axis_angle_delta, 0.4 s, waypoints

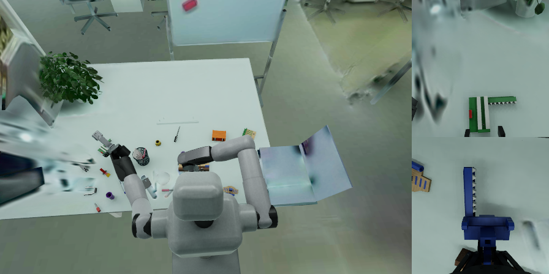R 329 0 38, 3 -26 -97, -12 96 -26, 10. L 545 585 57, 42 58 -70, 81 -59 0, 47. Camera -170 4 1345, 51 -3 -86, -6 -100 0

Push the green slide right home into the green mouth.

right position: 0.8 -1.5 4.6; rotation: 0.13 -0.14 -0.98 12.7; gripper: 0.0
left position: 0.0 0.0 0.0; rotation: 0.55 0.28 -0.79 0.1; gripper: 4.6
